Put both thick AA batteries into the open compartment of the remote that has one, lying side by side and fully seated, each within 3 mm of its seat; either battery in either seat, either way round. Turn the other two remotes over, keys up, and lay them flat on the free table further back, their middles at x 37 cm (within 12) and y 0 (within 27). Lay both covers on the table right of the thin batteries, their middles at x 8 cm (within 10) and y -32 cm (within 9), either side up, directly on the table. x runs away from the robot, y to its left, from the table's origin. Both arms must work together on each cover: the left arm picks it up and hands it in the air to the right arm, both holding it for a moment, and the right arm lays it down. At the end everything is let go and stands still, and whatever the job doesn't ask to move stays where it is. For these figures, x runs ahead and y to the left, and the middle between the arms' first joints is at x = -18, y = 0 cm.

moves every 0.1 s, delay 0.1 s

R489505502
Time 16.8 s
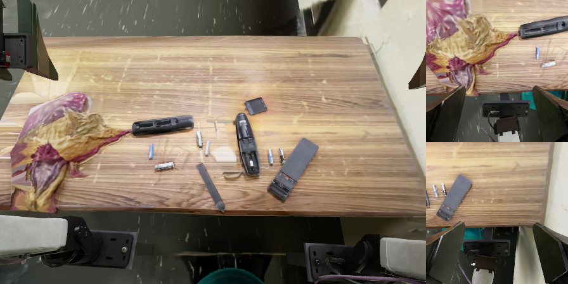C564 R592576314503588547600499495087 L415578324504589546600498495087

R479510504499499500500
R462519506499498501492
R451521508500499501492
R444522510502501501488
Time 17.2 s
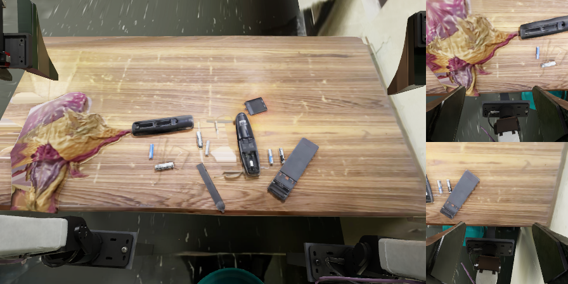C564 R580583315499591541600500502080 L415578324504589546600498495087

R442521512503502501493
R442522513504504501489
R441523515504505501493
R440526517503505501489
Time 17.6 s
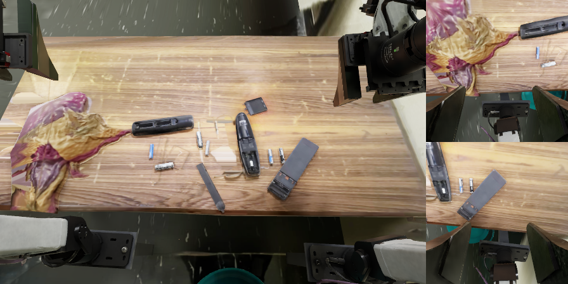C564 R559592317496592540600501509067 L415578324504589546600498495087

R440530519501505501493
R439534520500505501490
R439534519500505501493
R438533518500504501489
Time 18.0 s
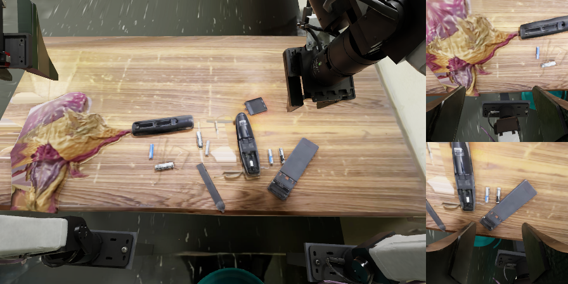C564 R538602321494593537599501512055 L415578324504589546600498495087

R437532518500504502493
R435528519501503502490
R433524521503503503493
R433522521503502503489
